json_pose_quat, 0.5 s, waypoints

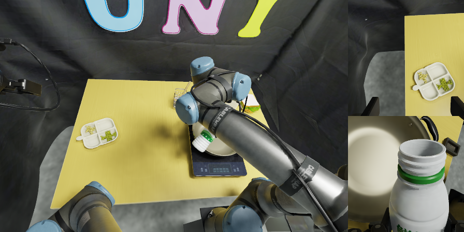R 346 -265 237, -27 -35 -89, -84 -36 40, 62. L 375 372 432, 50 3 -87, 0 -100 -4, 87. Camera 0 0 854, 56 -14 -82, -8 -99 12
{"right": {"position": [0.346, -0.265, 0.237], "rotation": [0.229, 0.825, -0.516, -0.023], "gripper": 0.062}, "left": {"position": [0.375, 0.372, 0.432], "rotation": [0.019, -0.966, 0.007, -0.257], "gripper": 0.087}}

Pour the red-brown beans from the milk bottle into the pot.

{"right": {"position": [0.339, -0.266, 0.233], "rotation": [0.227, 0.823, -0.518, -0.055], "gripper": 0.022}, "left": {"gripper": 0.088}}
